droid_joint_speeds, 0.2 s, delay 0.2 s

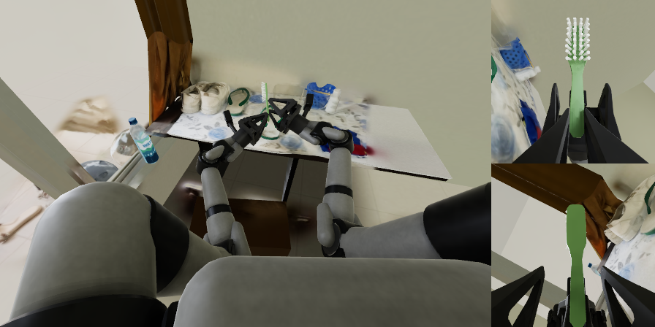R joints -6 -15 14 -98 50 63 -32, 645 -15 156, 57 78 24, 46 -7 -88, 65. L joints 6 -20 12 -103 51 59 -35, 618 6 134, 61 -70 37, -46 6 89, 16. Torso joints 200. Base. Camera 64 61 482, 69 1 -72, 2 -100 0

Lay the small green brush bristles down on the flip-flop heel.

[-0.02, -0.01, -0.01, 0.02, -0.01, -0.01, 0.00, 0.28, 0.00, 0.00, 0.00, 0.00, 0.02, -0.01, 0.00, 1.00, 0.000, 0.000, 0.000, 0.00]
